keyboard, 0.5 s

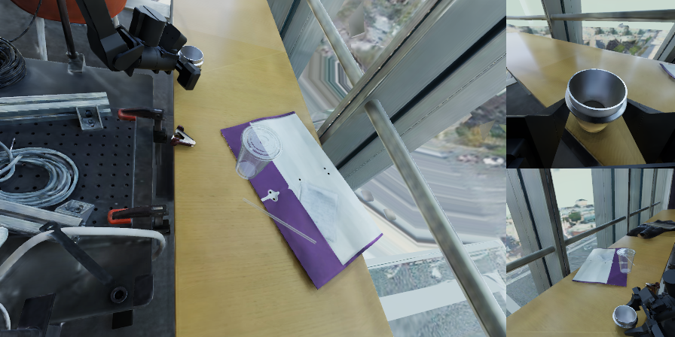R -35 468 660, 62 36 69, 74 1 -67, 64. Camera 518, 28 79 55, 94 -33 0

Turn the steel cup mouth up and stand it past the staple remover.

> f7 w1 x41
